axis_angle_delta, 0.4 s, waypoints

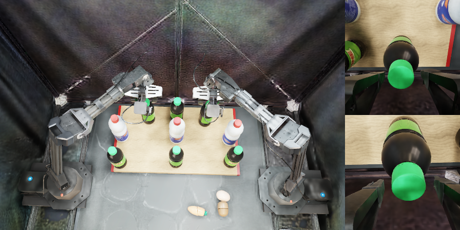R 324 -139 200, 0 0 -100, 0 100 0, 50. L 331 134 194, -2 1 -100, 1 100 1, 49. Camera -212 6 1238, 42 1 -91, 2 -100 0

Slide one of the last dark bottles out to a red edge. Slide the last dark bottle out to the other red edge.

right position: 0.0 0.0 0.0; rotation: 0.56 -0.78 0.26 0.1; gripper: 5.0
left position: -0.1 0.0 0.5; rotation: -0.47 -0.51 0.72 0.5; gripper: 5.0
